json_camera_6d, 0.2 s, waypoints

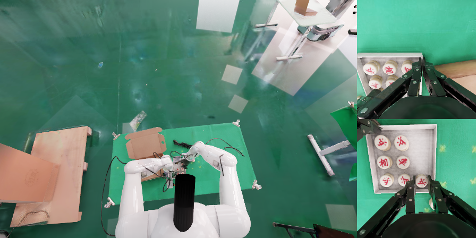R 31 384 1400, -23 48 85, -6 -87 48, 24. L -66 471 1365, 1 51 86, -100 7 -2, 2. Camera 1442, -2 -48 -88
{"right": {"position": [0.031, 0.384, 1.400], "rotation": [-0.972, -0.055, -0.229, -0.064, -0.875, 0.480], "gripper": 0.024}, "left": {"position": [-0.066, 0.471, 1.365], "rotation": [0.073, 0.860, -0.506, -0.997, 0.070, -0.024], "gripper": 0.002}}

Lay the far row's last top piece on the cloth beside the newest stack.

{"right": {"position": [0.032, 0.377, 1.387], "rotation": [-0.972, -0.050, -0.230, -0.067, -0.877, 0.476], "gripper": 0.020}, "left": {"position": [-0.066, 0.472, 1.365], "rotation": [0.073, 0.859, -0.506, -0.997, 0.070, -0.024], "gripper": 0.000}}
